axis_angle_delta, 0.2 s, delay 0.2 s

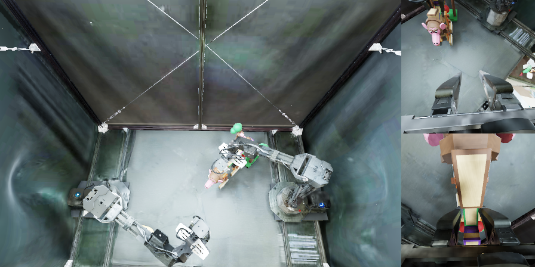R 172 -153 113, -10 9 -99, 69 72 -1, 31. L -153 -21 221, 48 -51 -71, -68 -73 6, 37. Camera -223 8 1241, 45 -1 -89, 1 -100 2

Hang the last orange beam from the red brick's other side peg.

right position: 0.5 -0.7 0.1; rotation: -0.34 -0.46 -0.82 0.8; gripper: 0.0
left position: 0.0 0.0 0.0; rotation: -0.49 0.40 0.78 0.1; gripper: 3.7
